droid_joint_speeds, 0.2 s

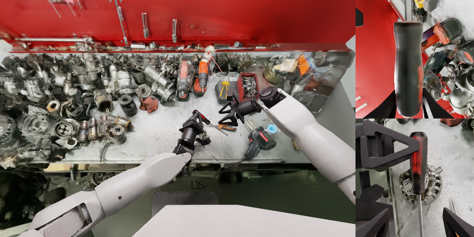R joints -13 -41 35 88 -15 -28 65, 479 -138 218, -8 76 -65, 91 -21 -36, 62. L joints 9 29 -63 -91 -95 36 11, 494 -31 202, 92 -34 -18, 4 56 -83, 29. Torso joints -47. Base. Head 0 66. Camera 160 60 934, 40 0 -92, 0 -100 0

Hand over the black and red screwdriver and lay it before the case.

[0.01, 0.03, -0.01, 0.00, 0.05, 0.00, -0.01, 0.31, 0.00, 0.00, 0.00, 0.00, 0.00, 0.00, 0.00, 0.85, 0.000, 0.000, 0.000, 0.00, 0.00, 0.00]
